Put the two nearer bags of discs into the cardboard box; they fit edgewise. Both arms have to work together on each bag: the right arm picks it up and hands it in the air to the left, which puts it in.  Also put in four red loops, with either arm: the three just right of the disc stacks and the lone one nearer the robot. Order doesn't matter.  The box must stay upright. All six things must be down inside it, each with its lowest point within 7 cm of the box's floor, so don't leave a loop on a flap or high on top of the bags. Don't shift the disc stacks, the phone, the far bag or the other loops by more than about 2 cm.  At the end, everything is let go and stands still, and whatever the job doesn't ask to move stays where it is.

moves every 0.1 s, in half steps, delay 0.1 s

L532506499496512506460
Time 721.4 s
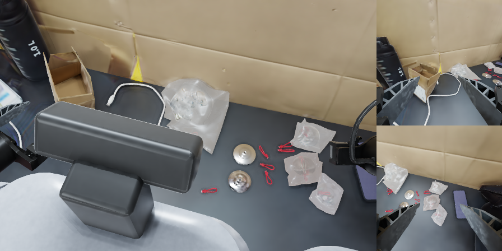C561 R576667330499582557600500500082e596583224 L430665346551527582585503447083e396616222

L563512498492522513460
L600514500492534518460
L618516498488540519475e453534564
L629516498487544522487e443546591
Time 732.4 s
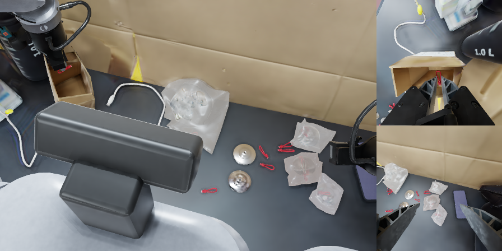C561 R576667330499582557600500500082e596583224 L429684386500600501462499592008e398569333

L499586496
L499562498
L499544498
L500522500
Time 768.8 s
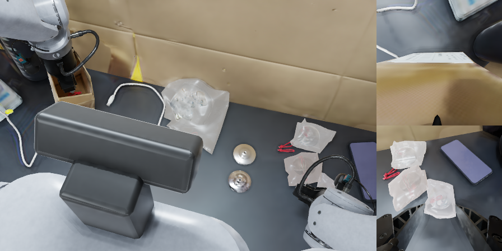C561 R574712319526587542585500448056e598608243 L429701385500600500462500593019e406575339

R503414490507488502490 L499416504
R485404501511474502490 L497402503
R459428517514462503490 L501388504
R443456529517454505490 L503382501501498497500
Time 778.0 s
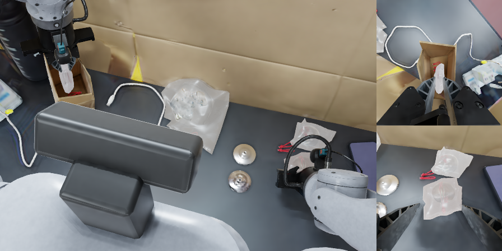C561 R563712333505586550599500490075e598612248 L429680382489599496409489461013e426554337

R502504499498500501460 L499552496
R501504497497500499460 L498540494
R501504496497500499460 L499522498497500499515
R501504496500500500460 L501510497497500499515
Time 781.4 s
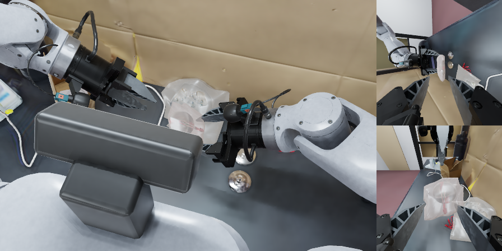C561 R500676342417550523527501596060e594616267 L481662350584550478451586513040e383577323

R498492507
R498492505
R498492505
R499492504
R499492503
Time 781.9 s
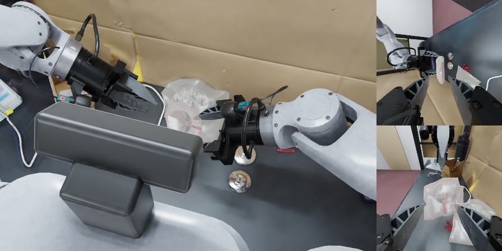C561 R499676343416550522526501597060e593616268 L481662350584550477452587513040e384578324

R499494503
hold
hold
hold
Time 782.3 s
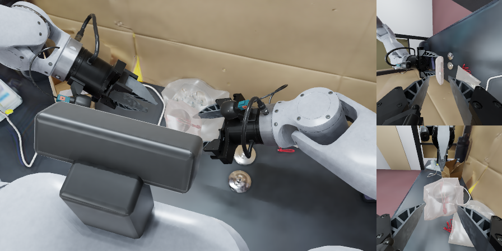C561 R499675343416550522525500597060e593616268 L481662350584550477452587513040e384578325

hold
L519510495
L539522490502498499500
L543528484
L540526481
L529520487
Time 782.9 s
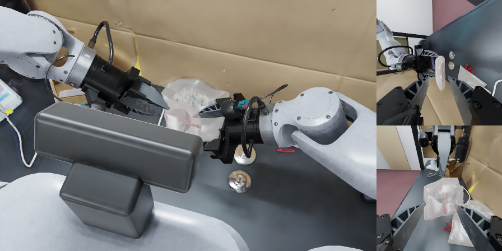C561 R499675343416550522525500597060e593616268 L488666349584550479452587513040e388578328

L520514491
L509508497500500500461
L504504499500500500461e498510501
L502502499500500500475
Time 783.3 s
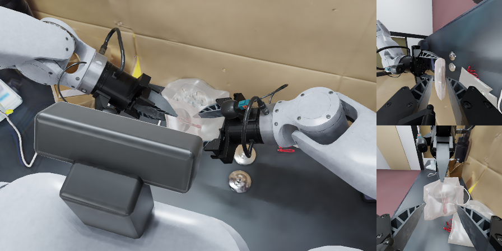C561 R499675343416550522525500597060e593616268 L492668347584550478452587513020e391579331

L502500499500500500487
L501498497500500500487
L501498497500500500487
R497500499498500501519
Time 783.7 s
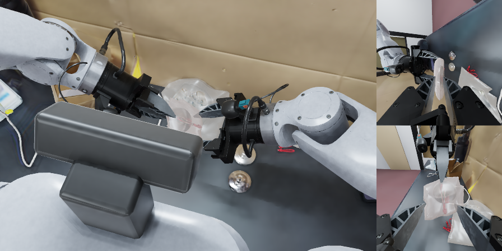C561 R499675343416550522526500597060e594616268 L492669348584550479452587513014e391580331

R497500499498500501519
R497500499500500500516
hold
hold
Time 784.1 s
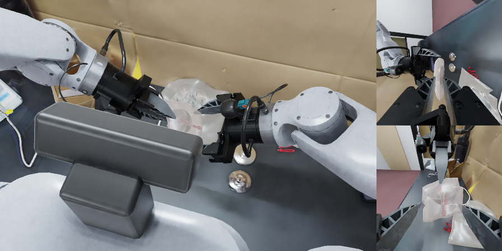C561 R499674343416550522526500597077e594616268 L492669347584550478452587513013e391580331

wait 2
R529494492 L485492505
R558488485 L469484509
R591484480 L450474520500496506490
R606480476 L436468528498492513490
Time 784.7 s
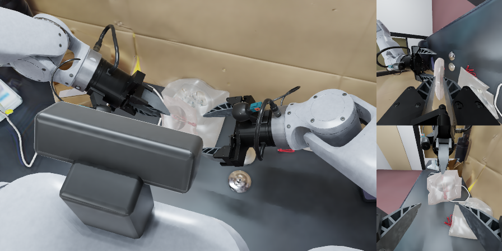C561 R506673340416550521525501597077e596613264 L488666348583551478451586513013e388579328

R613488476 L430464542499484526490
R611494477 L428468549498478537490e459480445
R591500480 L429464551500478540490e470476453
R574500486 L429464551500476540490
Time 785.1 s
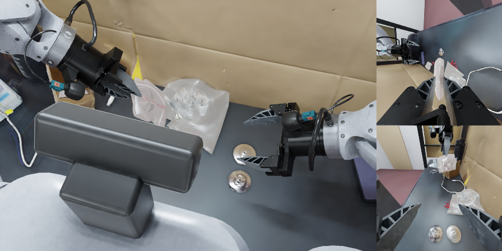C561 R526671335416550521525500597077e599607254 L473661356572568486432573503013e380574319

R540500492 L427470552500476542490
R516500498 L425476552500478542490
L421484552499478545490
L417490553500476547490
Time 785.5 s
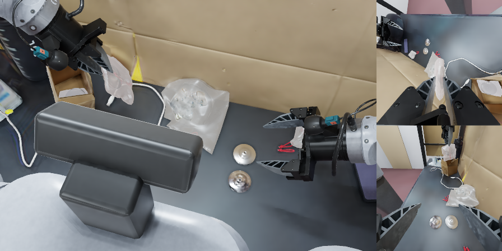C561 R533671333417550522526500597077e599605251 L458656366551586495414550488013e382564315

L414496550500476547490e541454515
L414502550497476546490e544466520
L425504544498478541490
L428506541497480539490
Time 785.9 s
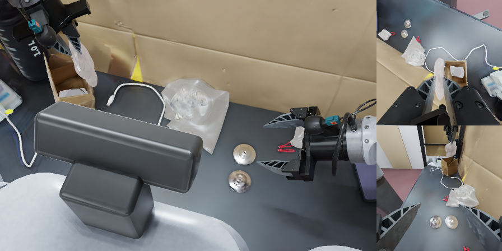C561 R533671333416550522526500597077e599605251 L442655376522598500406521472013e390555318

L439506531497484533490
L449506525498486529490
L472506512499492515490
L489504504e500506506
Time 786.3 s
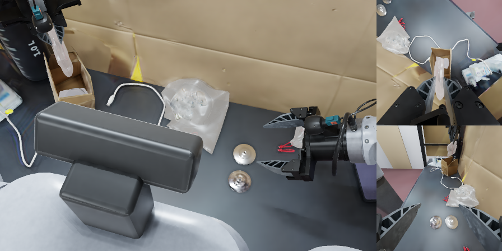C561 R533671333416550522526500597077e599605251 L431655382502600500408502461013e398551322

L494504500
L497504499
L497502499
hold
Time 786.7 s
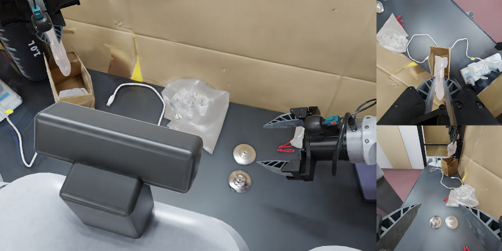C561 R533671333416550522526500597077e599605251 L430655383500600501408501461013e398552323

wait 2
L498530501
L496558501499502503490
L497580499496500506490
L499586503495500508490
L499586503492500513490
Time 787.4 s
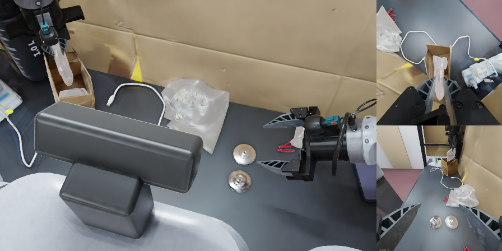C561 R533671333416550522526500597077e599605251 L430667383497600500408497461013e401556328

L496584501491500516490
L498572501494502513490e529550538
L497564499496502508490e514548527
L499548496
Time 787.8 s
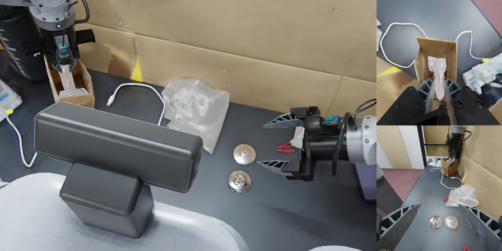C561 R533671333416550522526500597077e599605251 L429682384488599495409487462013e408564337

L497534499
L501516502500500500515
L503506501500500500515
L503502503500500500512
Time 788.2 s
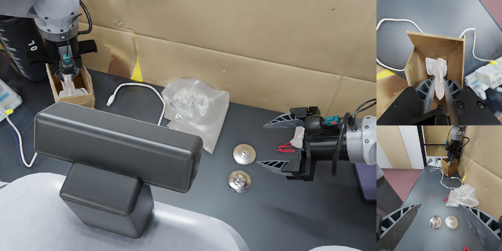C561 R533671333416550522526500597077e599605251 L428688383487599494409486462021e409569339

hold
hold
hold
hold
